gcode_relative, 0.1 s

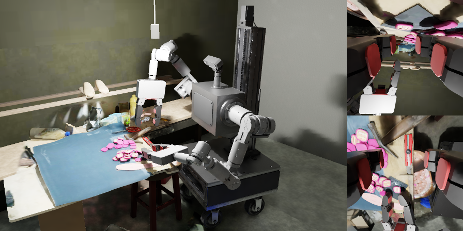R 453 -216 129, 14 1 -99, -99 -3 -14, 106. L 507 -18 44, 21 -94 -25, 98 22 0, 57. Base. Camera 999 1547 855, -36 -87 -34, -92 38 0

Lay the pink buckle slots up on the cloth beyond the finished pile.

T1 G91 G1 X0.0 Y0.0 Z0.0 A0.0 B0.0 C0.0 S105.6
T2 G91 G1 X-0.3 Y-0.4 Z-0.8 A-0.1 B0.2 C0.0 S65.8
